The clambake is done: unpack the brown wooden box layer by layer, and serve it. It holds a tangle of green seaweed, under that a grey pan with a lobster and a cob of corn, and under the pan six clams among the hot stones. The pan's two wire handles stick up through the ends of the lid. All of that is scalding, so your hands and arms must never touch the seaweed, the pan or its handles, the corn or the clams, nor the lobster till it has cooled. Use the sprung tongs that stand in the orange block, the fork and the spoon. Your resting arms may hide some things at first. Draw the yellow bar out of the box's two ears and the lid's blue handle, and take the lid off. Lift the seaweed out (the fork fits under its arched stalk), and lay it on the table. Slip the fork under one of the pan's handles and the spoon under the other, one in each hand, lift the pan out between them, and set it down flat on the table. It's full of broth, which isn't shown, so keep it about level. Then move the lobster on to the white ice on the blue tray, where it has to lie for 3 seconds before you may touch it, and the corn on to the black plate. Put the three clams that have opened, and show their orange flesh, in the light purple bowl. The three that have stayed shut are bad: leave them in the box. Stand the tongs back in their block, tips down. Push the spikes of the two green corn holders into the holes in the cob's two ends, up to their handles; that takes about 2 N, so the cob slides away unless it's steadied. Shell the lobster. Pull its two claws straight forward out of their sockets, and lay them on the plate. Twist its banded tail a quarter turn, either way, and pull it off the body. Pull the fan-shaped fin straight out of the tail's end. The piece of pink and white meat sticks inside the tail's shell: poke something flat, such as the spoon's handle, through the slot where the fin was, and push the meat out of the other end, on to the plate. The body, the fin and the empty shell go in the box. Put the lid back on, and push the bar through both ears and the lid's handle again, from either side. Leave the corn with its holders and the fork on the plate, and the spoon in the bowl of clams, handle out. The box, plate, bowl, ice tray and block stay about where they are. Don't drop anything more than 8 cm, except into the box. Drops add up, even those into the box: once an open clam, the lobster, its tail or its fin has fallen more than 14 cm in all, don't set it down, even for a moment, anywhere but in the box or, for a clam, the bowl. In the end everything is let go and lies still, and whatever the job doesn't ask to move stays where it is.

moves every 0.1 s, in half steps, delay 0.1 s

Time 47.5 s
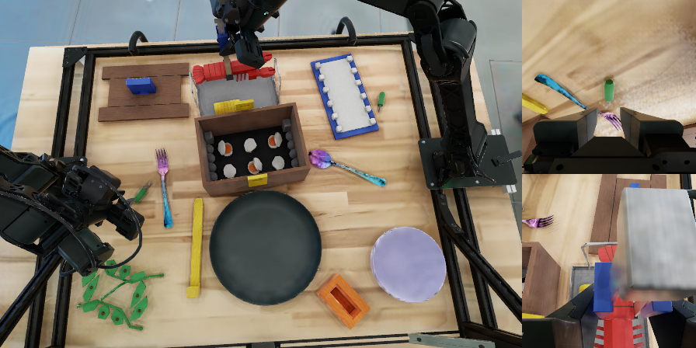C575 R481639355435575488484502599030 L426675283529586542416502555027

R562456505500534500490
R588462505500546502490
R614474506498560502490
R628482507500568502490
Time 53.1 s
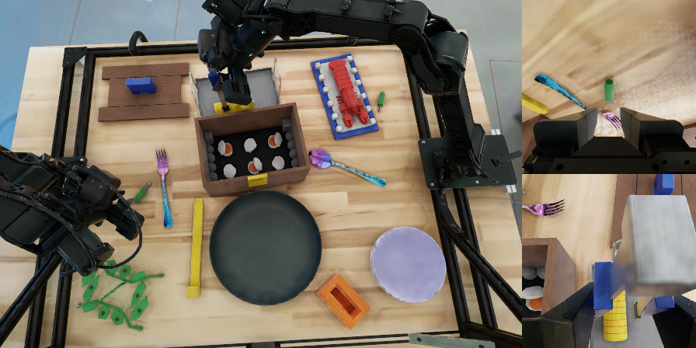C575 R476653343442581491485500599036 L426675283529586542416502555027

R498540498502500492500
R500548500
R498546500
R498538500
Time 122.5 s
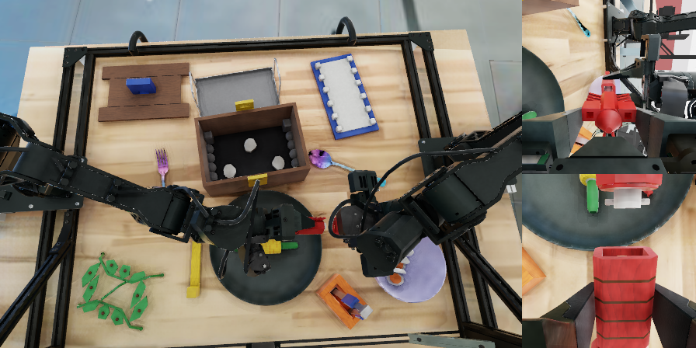C575 R543661265463593499495499600034 L521648264592539505539408499058

R478502491511442489490 L472464543475468525490
R475504487513426485490 L461458558464456532490
R469504484517410483490 L448460579452446538490
R465504482519400481490 L439470591446440539490
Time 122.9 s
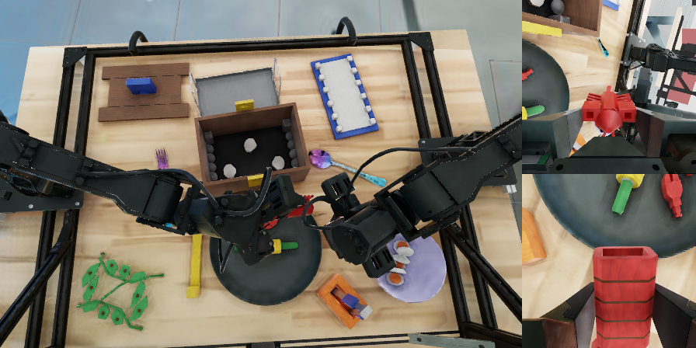C575 R539662262474596492454495589034 L515642274580557517552419528058

R463504482523396483490 L433490599440436537490
R463504484525394483490 L431504595436438531490
R463504484529394489490 L435530589433438523490
R461504486530396494490 L442548581431438516490
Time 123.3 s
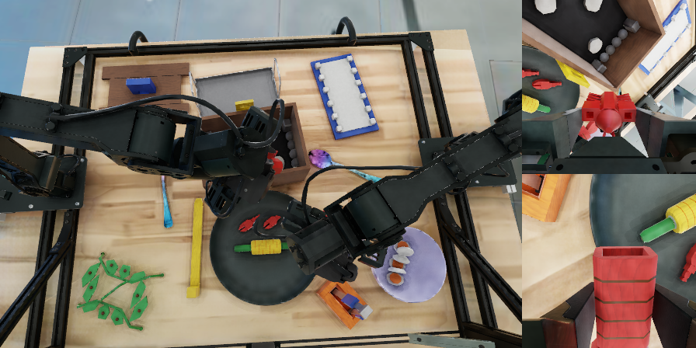C575 R532663259493600495406496534034 L502640293555581518543454577058

R461504484532394500490 L453574566433444509490
R459504484532394506490 L461592554438446505490
R457504484529394514490 L476596533460464502490
R457502484529394516490 L489590517478480501490
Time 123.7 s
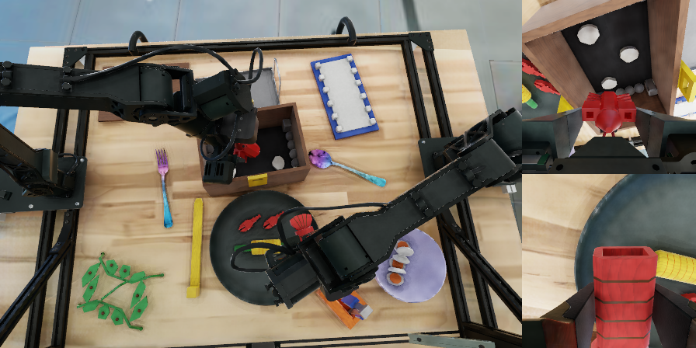C575 R523664256489599512412496452034 L492657306547589499505499600058

R455502480525396521490 L496574506492494500490
R455502480521396525490 L500558504
R459506480517402527490 L502530500498500500515
R463510482517408527490 L500510500500500500515
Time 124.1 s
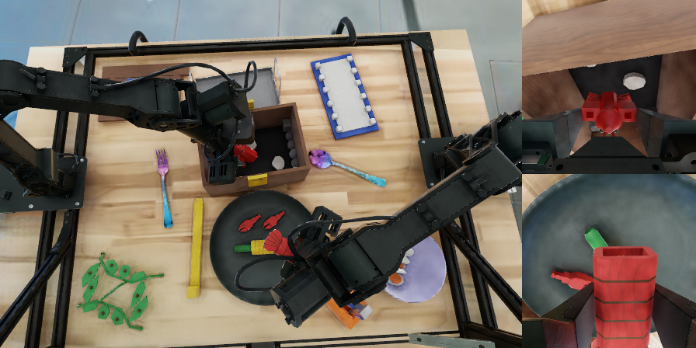C575 R514665251466594509468497405034 L491669307547588497503501600058

R471520486511432519490 L500498500500500500513
R481530489507452512490
R490536493502478506490
R496540498502492502490
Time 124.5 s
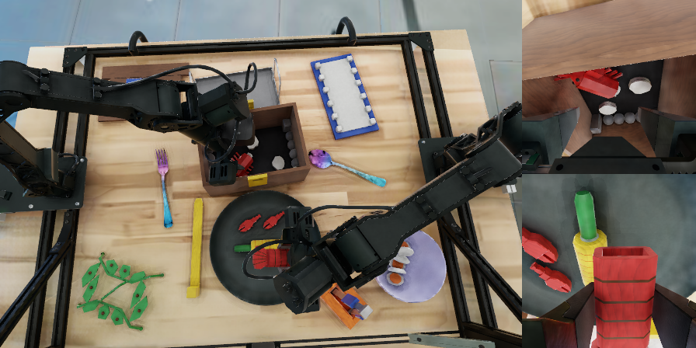C575 R510670249456590499504501400034 L491669307547588497503502600071

R500524500
R500510500
hold
hold
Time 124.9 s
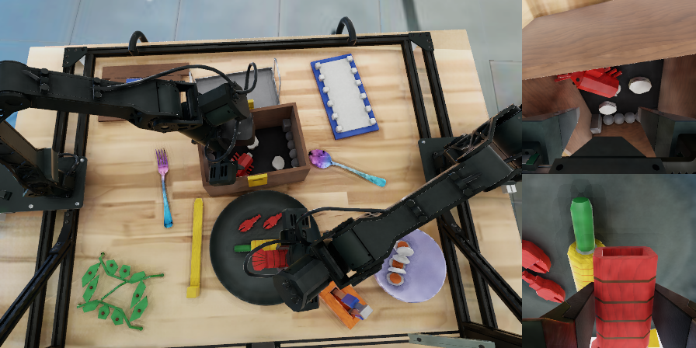C575 R510674250456590499504501400034 L491669307547588497503502600071

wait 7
L500476500
L500452498
L501436478500498496500
L502434456500498494500
L504446414499498490493
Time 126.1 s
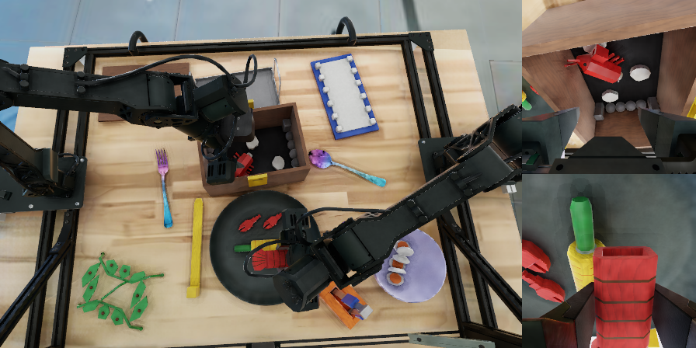C575 R510674249456590499504501400034 L492658303548588497502502600071

L506456384499496488493
L507478366499494488491
L507492362499494486495
L507514366501494486500
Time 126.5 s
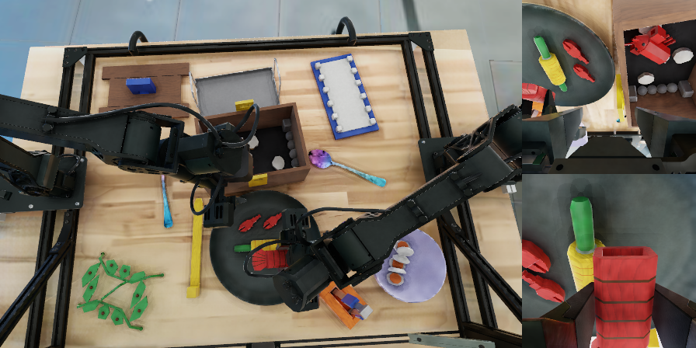C575 R510674249456590499504501400034 L493652281555584499500501600062

L509528368501494486500
L508538382499494488500
L509540396499494488500
L516538433500496492500
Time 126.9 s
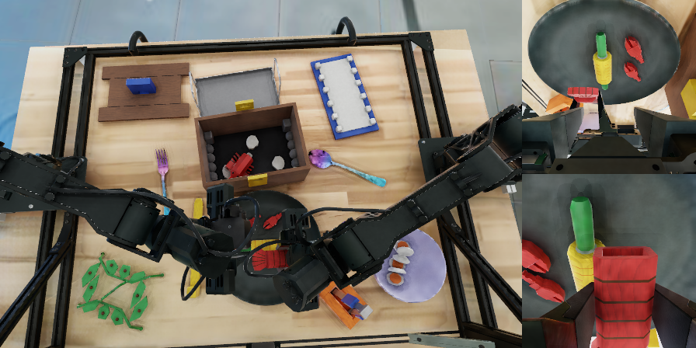C575 R510674249456590499504501400034 L495658256562578501497501600061

L520534461
L529534489
L532536496
L520522501500500500460
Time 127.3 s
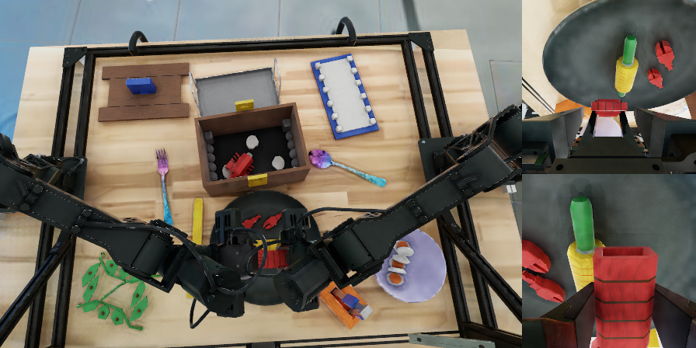C575 R510674249456590499504501400034 L499666248564577503495501600061

L506508500500500500460
L500500500500500500460
L500500500500500500460
L500498498500500500460
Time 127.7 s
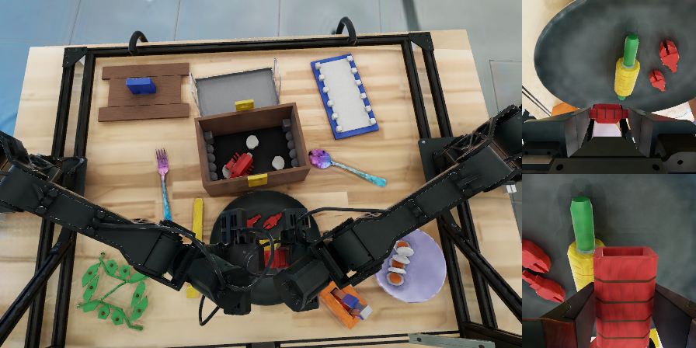C575 R510674250456590499504501400034 L501668249564577503495501600044

L500500500500500500460
hold
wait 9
L484494499
L468488498
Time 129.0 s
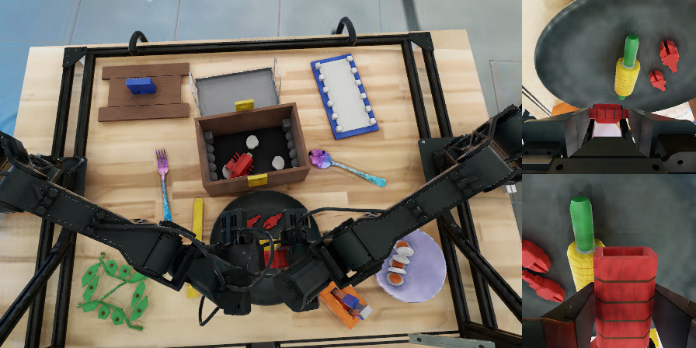C575 R510673250456590499504501400034 L501668249564577503495501600044

L464484498
L468486496
L481480517500498502490
L488474533500498504490
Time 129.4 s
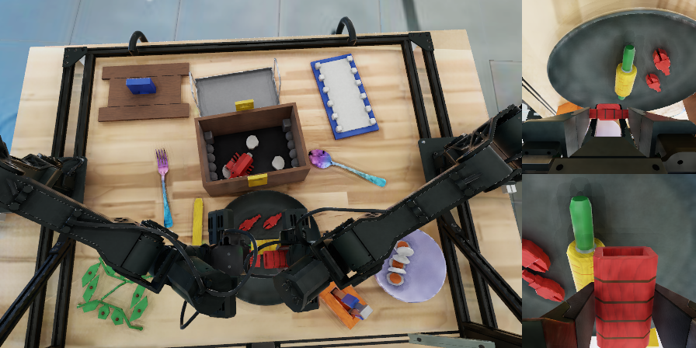C575 R510673249456590499504501400034 L494664249564577502495501600044

L493458562500496508490
L492446576499496510490
L493438596499494510490
L492438608499494512490
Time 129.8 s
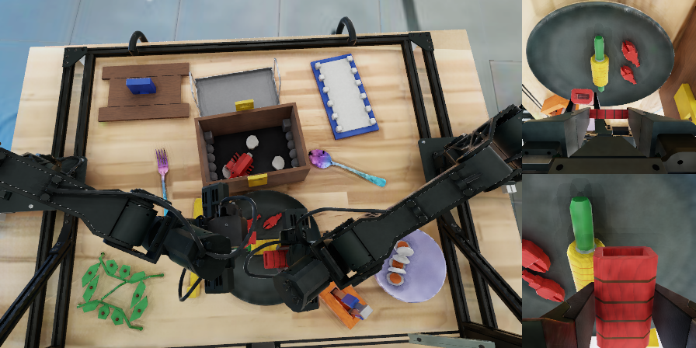C575 R510673249456590499504501400034 L493655261560580504492501600044

L492456618497492514490
L492476624497492514490
L492512622499492514490
L494534620499494514490
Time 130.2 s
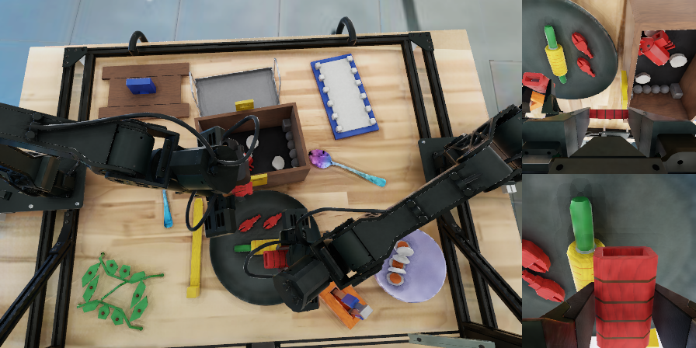C575 R510674249456590499504501400034 L491648285552585506486502599044

L492556608497494512490
L495566594497496512490
L497576564500498508490
L498580540
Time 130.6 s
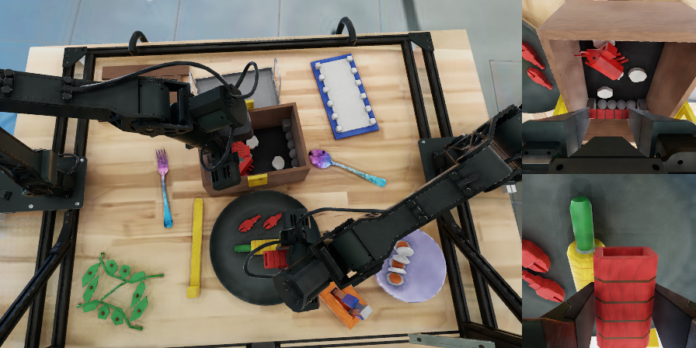C575 R510674249456590499504501400034 L490659306545589507482501598044

L499568516
L502554506
L502530498500498502517
L500510498500498502517
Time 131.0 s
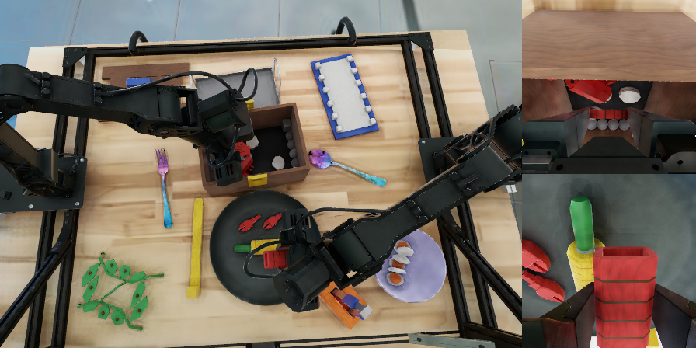C575 R510674249456590499504501400034 L490671309544590507482501598044

L500500500500500500515
hold
hold
hold
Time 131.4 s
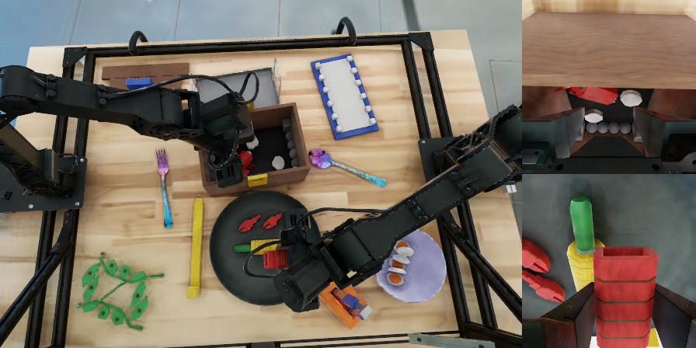C575 R510674249456590499504501400034 L490672309543590507482502598059

hold
hold
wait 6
L500474500
L500450500
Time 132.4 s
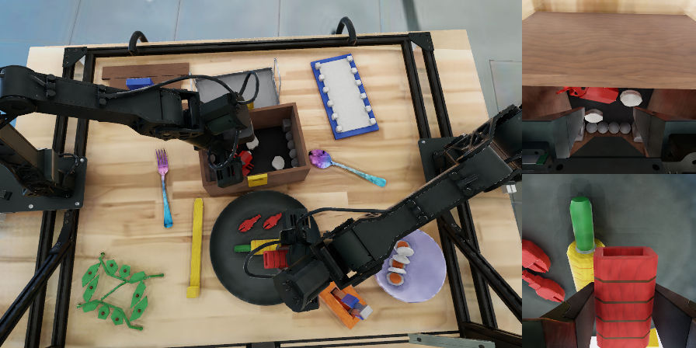C575 R510674249456590499504501400034 L490671309543590507482502598059

L490436499500508496493
L478436497500516494493
L448454491501540490477
L424468490501558484480
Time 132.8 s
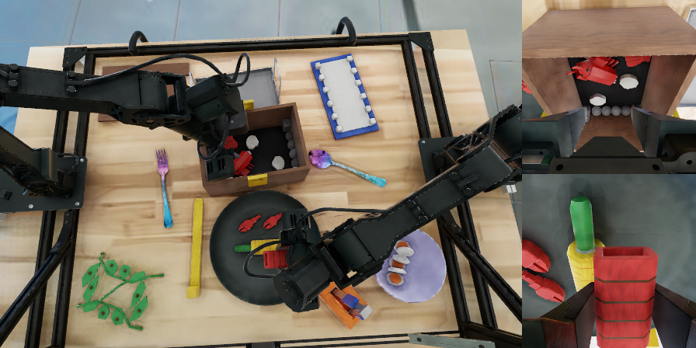C575 R510674249456590499504501400034 L486660308547588503490502600050

L399488485497576478482
L385492482493586474492
L387514482487592475500
L395530485485592477500
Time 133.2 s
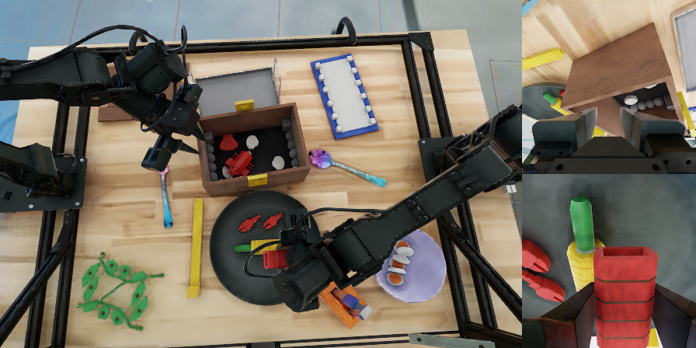C575 R510674249456590499504501400034 L466657306553580472543503590028

L407552483481590481500
L415570484479590485500
L433572488481578487500
L446566491483566489500
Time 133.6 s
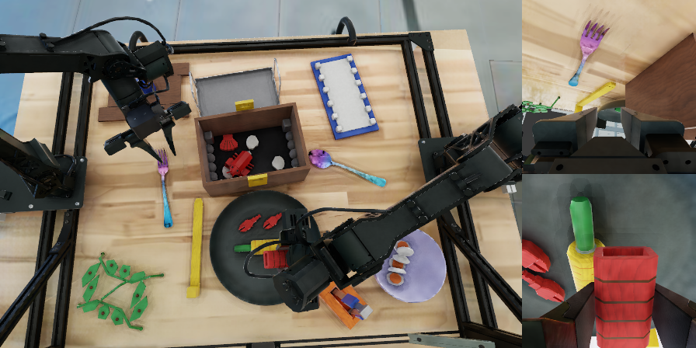C575 R510674249456590499504501400034 L448667303533567433588504547028

L464552494486548493500
L476542499490536493500
L488520499494518498500
L498506500
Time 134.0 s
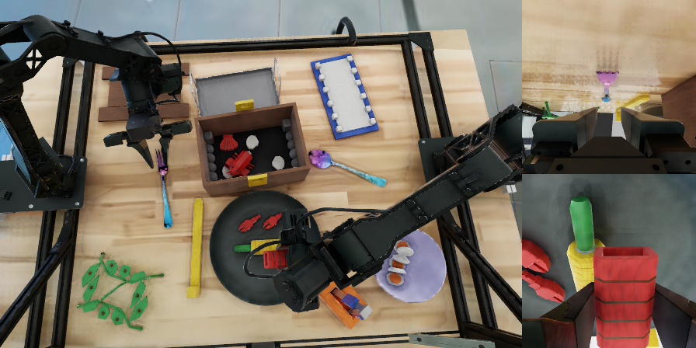C575 R510674249456590499504501400034 L442677302513559420599501517028

hold
hold
hold
hold
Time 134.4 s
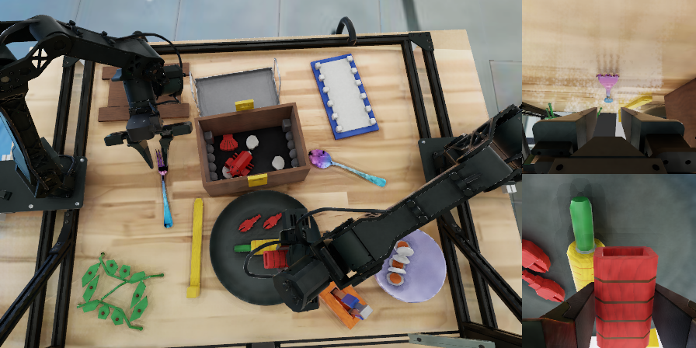C575 R510674249456590499504501400034 L441677302512559420599501516028

hold
L501512488
L503526474
L504536464
L506538460
L504528470
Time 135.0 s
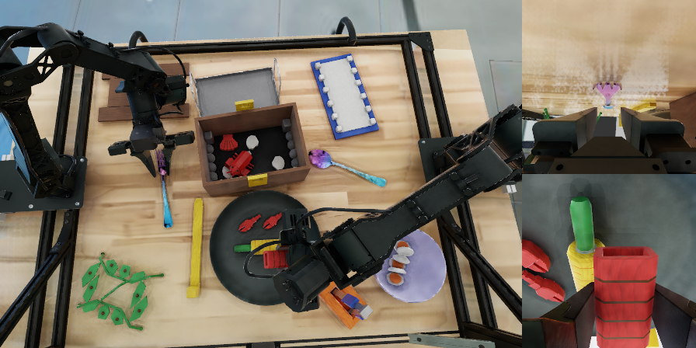C575 R510674249456590499504501400034 L442683296512559420599501516028

L503518482
L500508492500498500472
L500504496500498500472
L500500500500500500484
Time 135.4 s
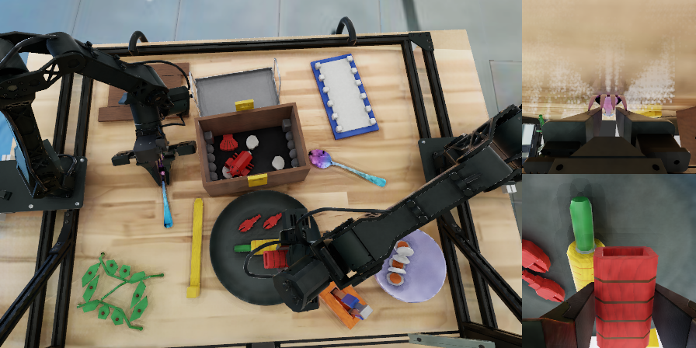C575 R510674249456590499504501400034 L443686293512559420599502516012

L498500500500500500493
L500500500500500500493
L498500500500500500493
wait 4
L502486498
L502472496502498502493
L513460479504482506493
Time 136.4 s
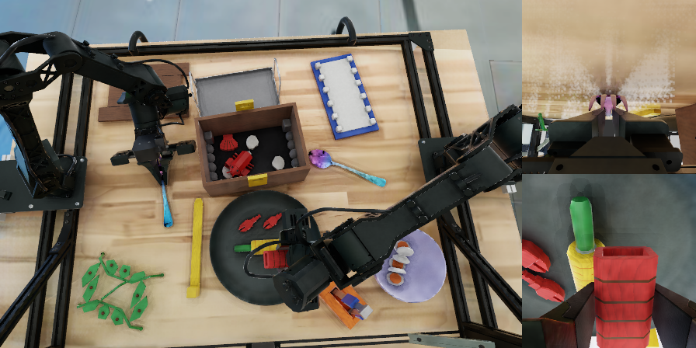C575 R510674249456590499504501400035 L443683293513559420599501517008

L524458461506466508493
L537452440509448511493
L548448430513438513493
L552444421511430517493
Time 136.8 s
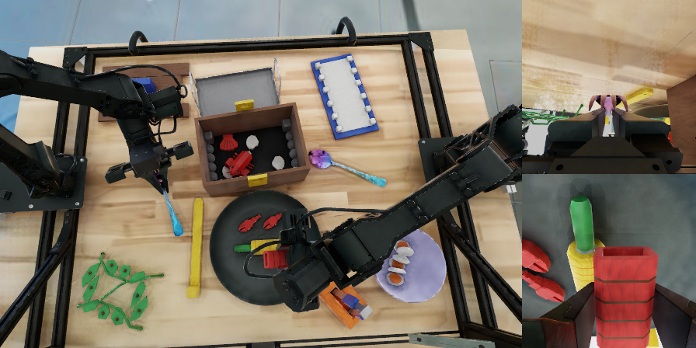C575 R510674249456590499504501400035 L449674282532566432588506548008

L554444417511426517493
L552446417511424517493
L550446419513424517493
L548448424513428517493
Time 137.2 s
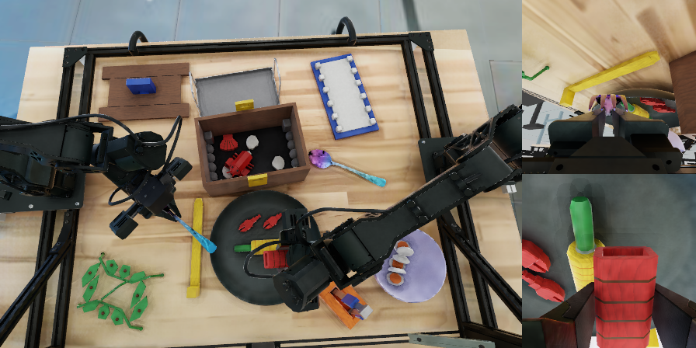C575 R510674249456590499504501400035 L458665268549576457557509581007

L548452428511430517493
L547458434511438515493
L545460438511442515493
L538472456509454511493
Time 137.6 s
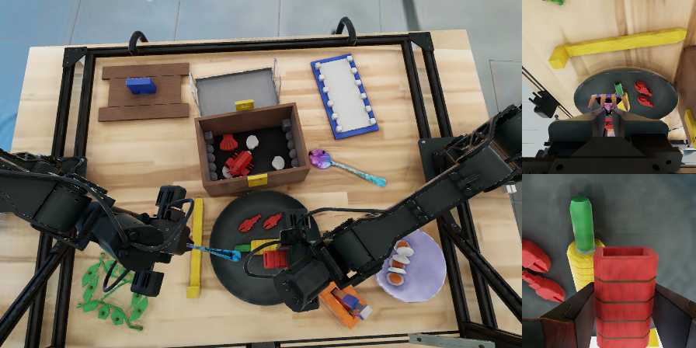C575 R510674249456590499504501400035 L468655253552584488514505599007

L532484466506468508493
L531500484504484504493
L530508494
L520510501
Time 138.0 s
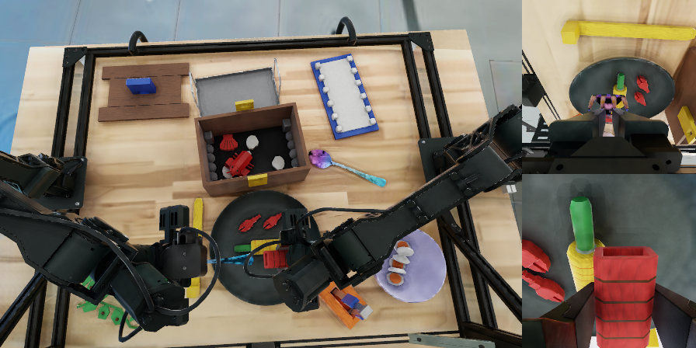C575 R510674249456590499504501400035 L474653248549587502495501600007

L508502500
hold
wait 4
L510506497496498498493
L520508497492496496493
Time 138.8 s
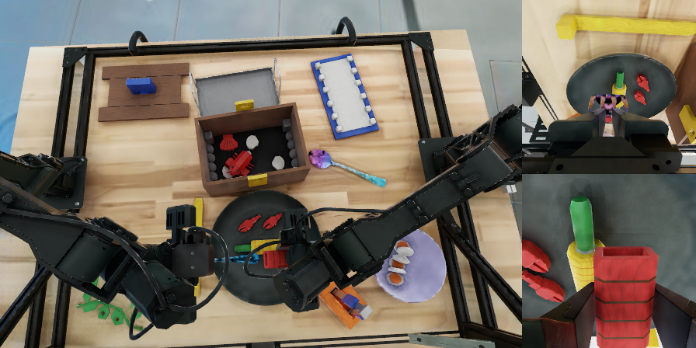C575 R510674249456590499504501400035 L477654248549587502495501600007

L526512497492496498493
L530512500
L532512502
L534512500
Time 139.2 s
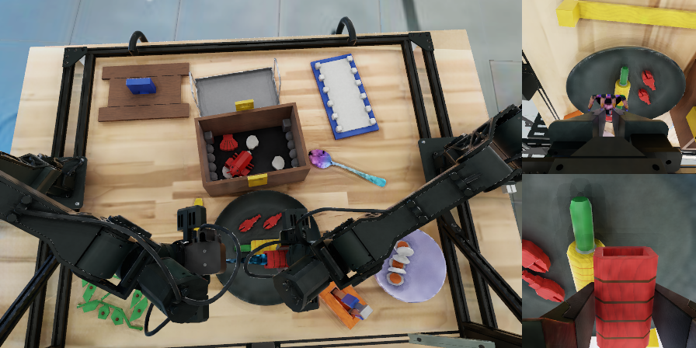C575 R510674249456590499504501400035 L482656248550587500493505600007

L536514500
L538518502
L540518502
L538520500
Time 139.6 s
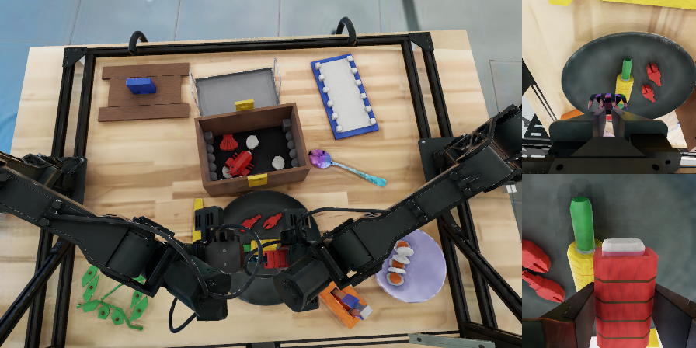C575 R510674249456590499504501400035 L489660248550587500493505600007

L534518500
L532518500
L518512501
L506504500
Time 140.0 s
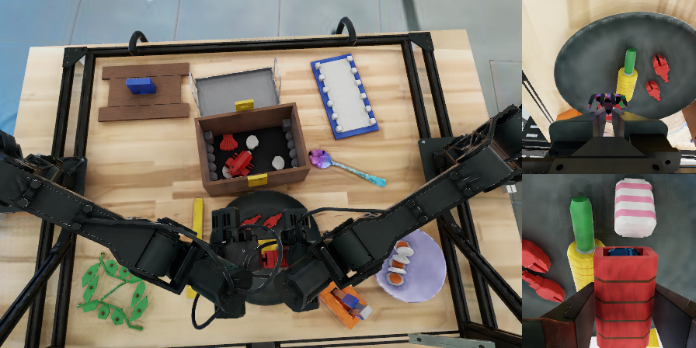C575 R510674249456590499504501400035 L495663248550587500493505600006

L484490499
L468482500
L452474500
L444472499
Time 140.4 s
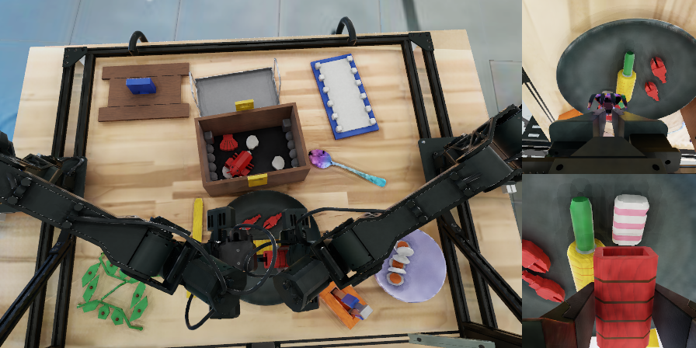C575 R510674249456590499504501400035 L492661248550587499493505600006

L440472499
L438474499
L448480499
L458484500
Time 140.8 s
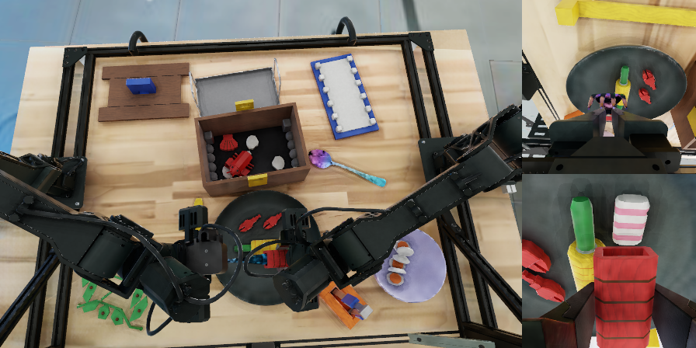C575 R510674250456590499504501400035 L480656247550587499493505600006

L478492501
L494498500
hold
hold
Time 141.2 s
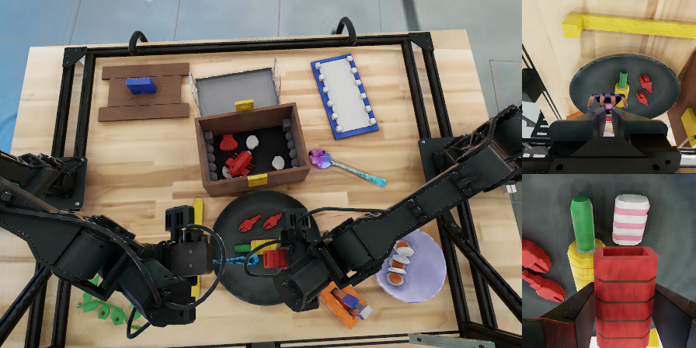C575 R510674250456590499504501400035 L476654247550586500493505600006

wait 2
R502478500
R500454500
R497428520498512496490
R496410542496522492490
R494410574495534486490 L514512497500500492494
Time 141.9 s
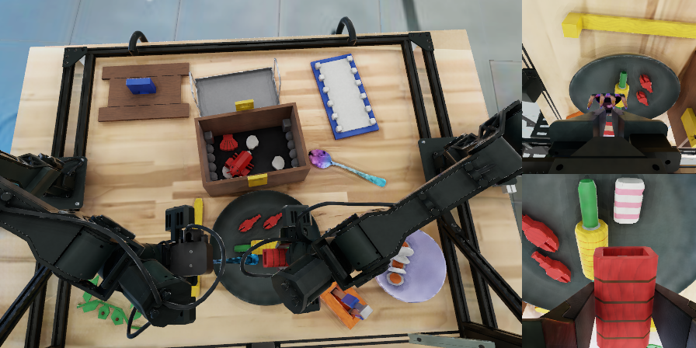C575 R509664252458591501500501400035 L476654247550586500493505600006

R491416594495542482490 L530522494499500484494
R488440610493546478490 L545532488499500478494
R486460621491548478490 L553534487499500474494
R485488627489546479490 L557538487499500472494
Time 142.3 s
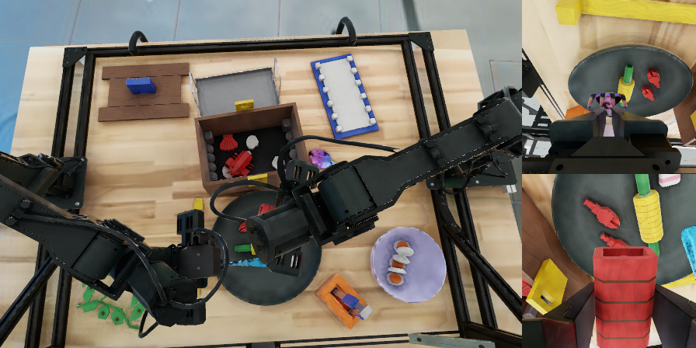C575 R507648274474596508467499406035 L484660246562579499493506600006

R485500627487546481490 L559542485499500472494
R486526623485546481490 L557544485499500472494
R486542621485548481490 L557546487499500472494
R487566601487544483490 L549550489501500476494
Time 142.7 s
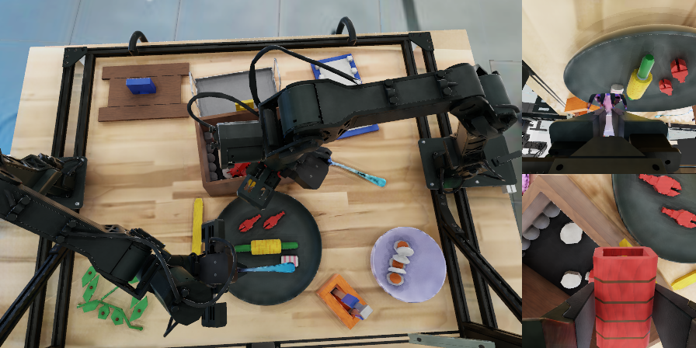C575 R504652299489599505438497422035 L496669243576565499495507600006

R488580583487538487490 L545550490501498478494
R489592552490526491490 L526544493501498488494
R492592530494516496490 L510538497
R497574510498506498490 L502520498498502498522
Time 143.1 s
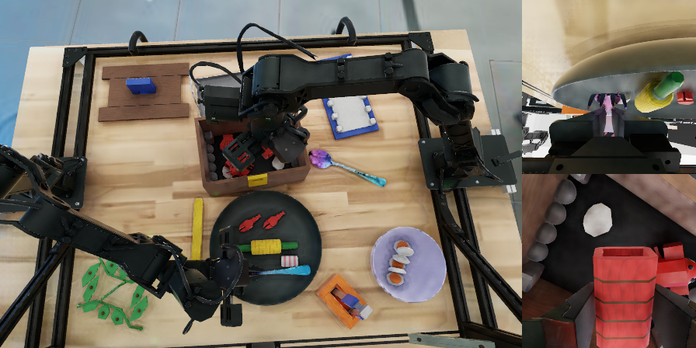C575 R502667311496600500424497435035 L501678241582558500495507600006

R498558504 L500508500500502500522
R498528500500500500516 L500498498500500500517
R500510500500500500516 L500500498
R500500500500500500514
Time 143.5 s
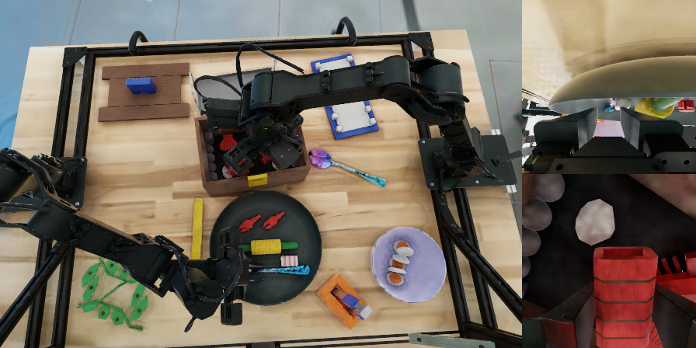C575 R502676311496600500423497437041 L501680241582558499496507600027

hold
hold
hold
hold
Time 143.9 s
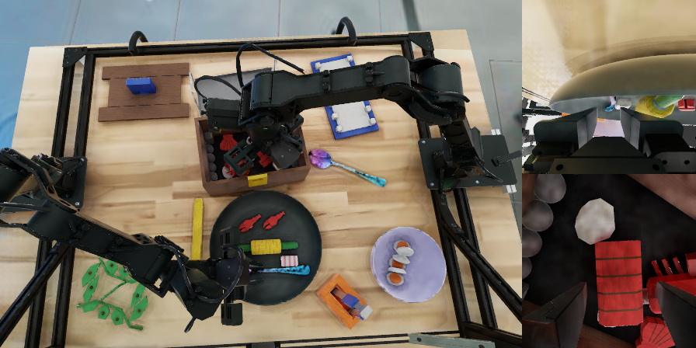C575 R502676311497600500423497437049 L501679241582558499495507600027

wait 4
R500476500 L486484503
R500454500 L472466503
R510442499498510500500 L455450528500500504500
R518440497498518500500 L445446553500500506500
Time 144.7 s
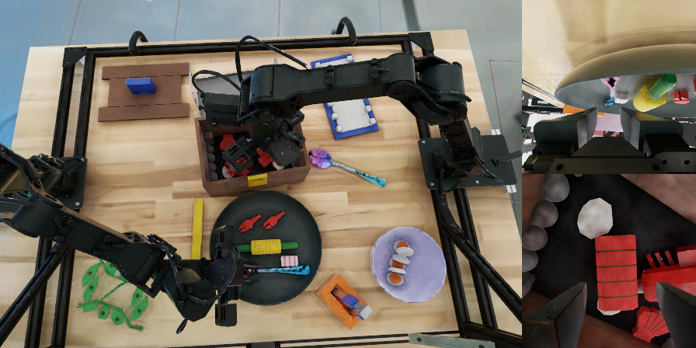C575 R502671311497600500422497437049 L498675242582558499496507600027

R538448492498544500489 L436446583501500510508
R557456489498566500489 L431444595501500512508
R573472486498584498487 L428452606503500514508
R579482486496590498493 L426464612503500514500
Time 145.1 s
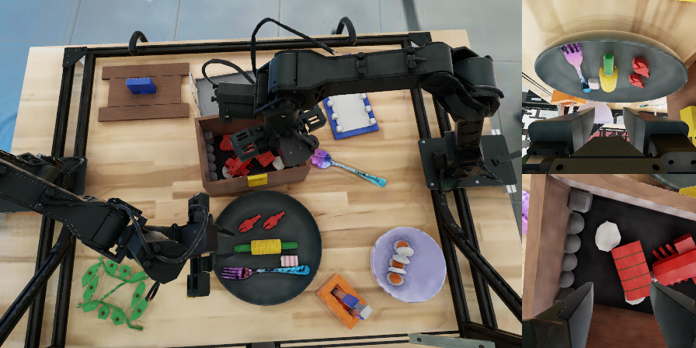C575 R513660309497600500403497474037 L483662261577564500494507600036

R583490484496594498494 L426474614501502514500
R583492484496594498500 L424482614501502514500
R583500484496592498500 L424488616501502514500
R583502484496592498500 L424494616501502514500
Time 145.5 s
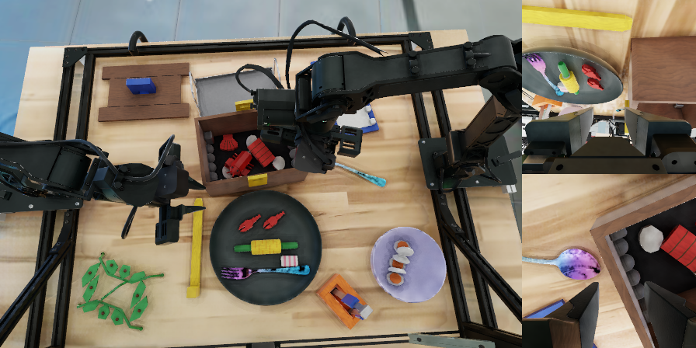C575 R527658306499600501405498531031 L470657282571570500494506600037

R581510482496592498500 L424498616503500514500
R579516484496594498500 L422502616503500514500
R575526484496594500500 L422508616501500514500
R571532484498592500500 L422512616501502514500
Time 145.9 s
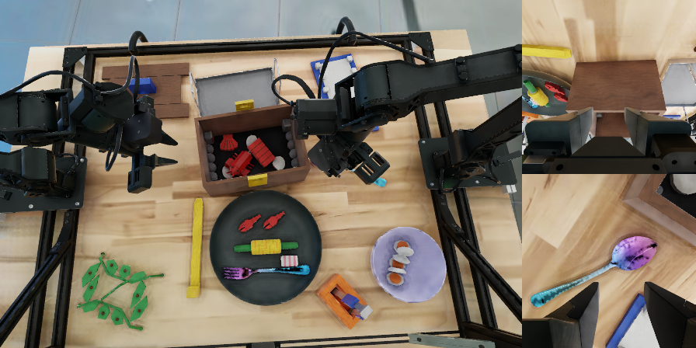C575 R543660303500600501443499582031 L455657305564577502493504600037

R567542485498592500500 L424514618503502512500
R563546487496590500500 L426516618503502512500
R553546489496580500500 L424522616501500514500
R547544490498572498500 L424526614501500514500
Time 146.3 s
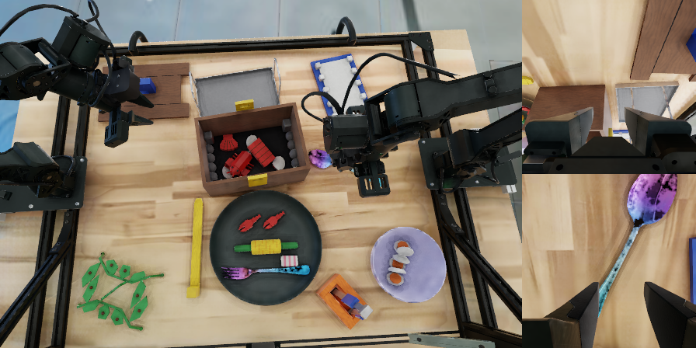C575 R557669300500600501510499599031 L437660332555583502493502600037

R534534492498552500500 L430528609501500512500
R526526493498540500500 L435530603501500512500
R512512497498518500500 L448524579501500510500
R504504498500506500500 L461520562502502508500
